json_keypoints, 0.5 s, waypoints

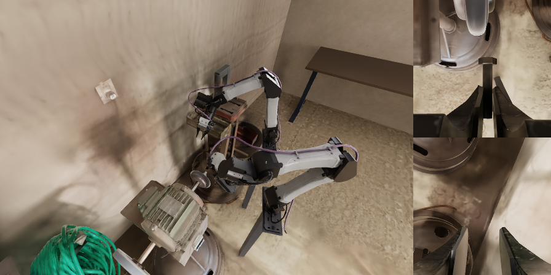R 401 -70 1115, 25 68 -69, 95 -4 31, 26. L 239 224 1168, 61 -25 -75, -36 -93 2, 8. Camera 223 581 1834, 14 -66 -73, -98 -21 0
{"right": {"points": [371.1, -151.3, 1197.4, 378.9, -68.8, 1107.5, 423.0, -70.6, 1121.7]}, "left": {"points": [165.3, 254.1, 1257.5, 234.0, 210.8, 1168.0, 244.0, 236.5, 1167.5]}}

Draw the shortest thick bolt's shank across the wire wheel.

{"right": {"points": [371.4, -306.6, 1188.5, 398.1, -249.8, 1083.7, 432.4, -281.1, 1085.7]}, "left": {"points": [179.0, 253.7, 1253.4, 252.0, 217.0, 1164.9, 258.7, 235.9, 1164.9]}}
